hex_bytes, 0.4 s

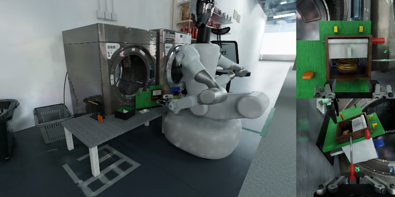R 264 404 1506, -97 20 14, -15 -93 32, 14. L 109 432 1377, -34 14 93, 94 -1 34, 65. Camera 758, 0 29 96, 100 -1 0

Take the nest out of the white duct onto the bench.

800800800800800800FFF8317CA9A48837F87F4578
